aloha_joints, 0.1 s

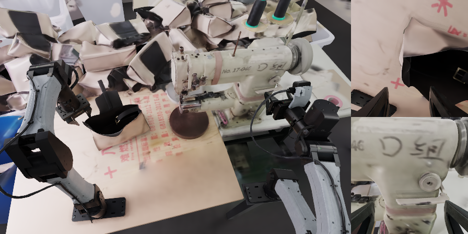R joints -11 30 37 -17 -16 -3, 263 -347 297, 98 8 -17, 8 -100 -1, 79. L joints 7 98 99 -91 0 -30, 297 373 202, 0 -1 -100, 59 -81 1, 47. Camera -152 44 850, 54 -4 -84, -10 -100 -2
[0.116, 1.706, 1.722, -1.588, 0.006, -0.521, 0.48, -0.197, 0.524, 0.644, -0.303, -0.272, -0.046, 0.81]

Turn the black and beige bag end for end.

[0.103, 1.660, 1.638, -1.552, 0.006, -0.545, 0.47, -0.198, 0.524, 0.644, -0.303, -0.272, -0.046, 0.82]
